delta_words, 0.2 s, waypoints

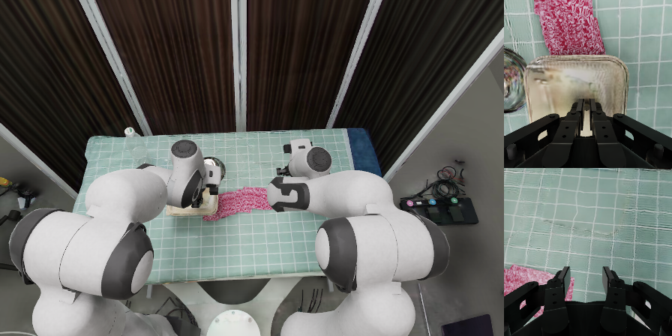R 157 1063 576, -11 92 38, 99 4 17, 39. L -168 1083 475, 0 100 -1, 1 -1 -100, 7. Camera 1189, 1 87 49, 100 -2 0

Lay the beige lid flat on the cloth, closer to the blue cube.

R left 15 down 5 away 5 tipaway 3 ccw 8 tipleft 3 L left 30 near 20 cw 4 close 7
